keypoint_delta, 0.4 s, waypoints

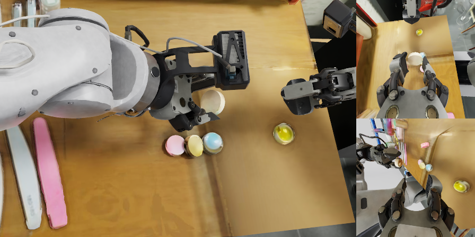R 341 554 254, -82 57 -7, 54 81 23, 53. L 207 555 228, 82 56 13, 11 8 -99, 36. Camera 704, 26 91 33, 96 -28 0

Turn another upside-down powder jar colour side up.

R485512506486425497452452495 L508510521526437535534441463
